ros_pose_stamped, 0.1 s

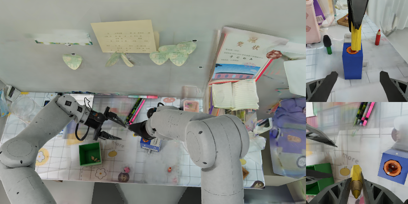R 396 53 161, 11 44 -89, -1 -90 -45, 15. L 411 123 128, -21 -85 -49, -97 23 1, 60. Camera 66 -32 1227, 41 2 -91, 4 -100 -1
right_pose: {position: {x: 0.3955, y: 0.0533, z: 0.1607}, orientation: {x: -0.972, y: 0.019, z: -0.051, w: 0.228}}
right_gripper: {position: 0.0153}
left_pose: {position: {x: 0.4114, y: 0.1235, z: 0.1281}, orientation: {x: 0.537, y: -0.676, z: 0.308, w: 0.400}}
left_gripper: {position: 0.0602}

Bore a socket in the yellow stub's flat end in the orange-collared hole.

right_pose: {position: {x: 0.3987, y: 0.0481, z: 0.1614}, orientation: {x: -0.982, y: 0.003, z: -0.049, w: 0.184}}
right_gripper: {position: 0.0000}
left_pose: {position: {x: 0.4089, y: 0.1165, z: 0.1189}, orientation: {x: 0.538, y: -0.671, z: 0.312, w: 0.403}}
